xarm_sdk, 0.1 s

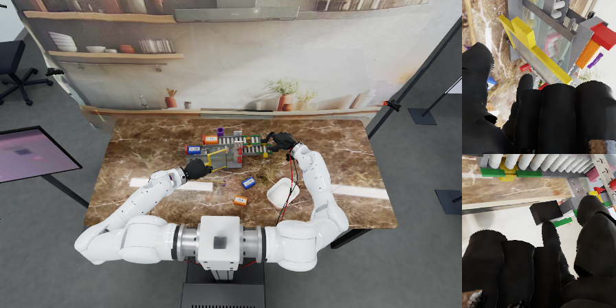R 570 -213 183, -4 92 -39, -100 -6 -5, 34, tips 2 -118 210, 13 -167 194, -24 -127 100, -12 -128 91, 9 -120 81. L 404 124 182, 34 -12 -93, 63 -71 32, 42, tips -33 117 205, -19 166 199, -28 125 101, -16 123 93, 2 118 87. Camera -164 -33 1264, 53 1 -85, 3 -100 0
right.set_servo_cartesian([569.8, -213.5, 183.1, -172.8, 67.2, -80.0])
right.set_gripper_position(305)
right.move_thumb(2.3, -118.4, 210.0)
right.move_index(12.6, -166.7, 194.4)
right.move_middle(-24.2, -126.9, 99.8)
right.move_ring(-12.5, -128.5, 91.3)
right.move_little(8.7, -120.0, 81.5)
left.set_servo_cartesian([404.0, 123.6, 182.0, 161.0, -9.5, 44.7])
left.set_gripper_position(358)
left.move_thumb(-33.0, 116.7, 205.4)
left.move_index(-19.3, 165.9, 198.9)
left.move_middle(-28.4, 125.4, 100.6)
left.move_ring(-16.2, 122.6, 92.8)
left.move_little(2.3, 117.7, 86.5)

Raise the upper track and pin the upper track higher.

right.set_servo_cartesian([598.4, -223.6, 180.9, -179.5, 66.6, -85.7])
right.set_gripper_position(299)
right.move_index(12.8, -166.4, 194.2)
left.set_servo_cartesian([409.3, 108.1, 181.3, 161.3, -12.8, 42.9])
left.set_gripper_position(350)
